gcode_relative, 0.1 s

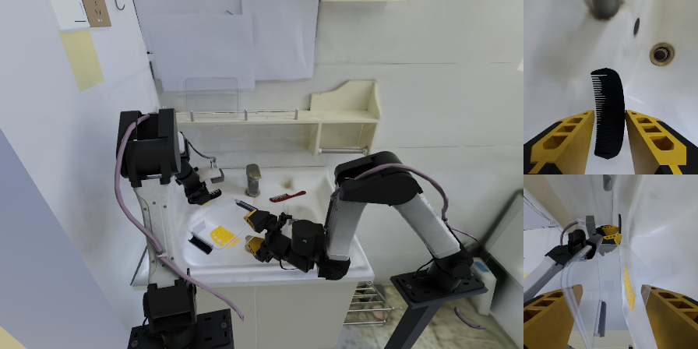R 220 131 76, 75 66 -1, -1 -1 -100, 74. L 429 254 52, 25 -35 -90, -96 -22 -18, 38. Camera -280 197 577, 82 -17 -54, -20 -98 0

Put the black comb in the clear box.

T1 G91 G1 X0.0 Y0.0 Z0.0 A0.0 B0.0 C0.0 S67.2
T2 G91 G1 X-12.4 Y0.5 Z23.1 A-0.9 B-0.4 C2.9 S31.8
